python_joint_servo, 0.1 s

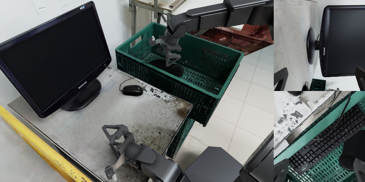R joints -98 19 106 -74 -96 12 67, 543 -39 149, 13 15 -98, 90 -43 6, 94. L joints -4 -16 26 130 113 52 3, 385 390 113, 96 24 -17, 16 4 99, 99. Camera 101 502 677, 51 -43 -75, -64 -77 0
right.servo_j([-1.718, 0.332, 1.858, -1.285, -1.678, 0.202, 1.175])
right.gripper.move(0.094)
left.servo_j([-0.062, -0.287, 0.461, 2.270, 1.969, 0.905, 0.054])
left.gripper.move(0.099)

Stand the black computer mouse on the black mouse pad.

right.servo_j([-1.711, 0.274, 1.847, -1.312, -1.676, 0.060, 1.130])
left.gripper.move(0.100)
